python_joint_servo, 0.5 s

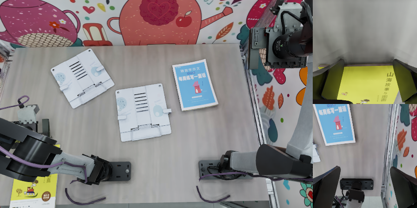R joints -12 85 110 -87 -6 -11, 276 -278 319, 48 1 -88, 1 -100 0, 87. L joints 67 100 57 -42 12 63, 116 497 16, 23 -1 -97, 6 -100 2, 87. Camera -23 28 810, 35 0 -94, -2 -100 -1
right.servo_j([-0.207, 1.490, 1.928, -1.516, -0.102, -0.191])
right.gripper.move(0.087)
left.servo_j([1.178, 1.747, 0.995, -0.736, 0.215, 1.104])
left.gripper.move(0.087)

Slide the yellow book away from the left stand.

left.servo_j([1.304, 1.756, 1.011, -0.762, 0.247, 1.298])
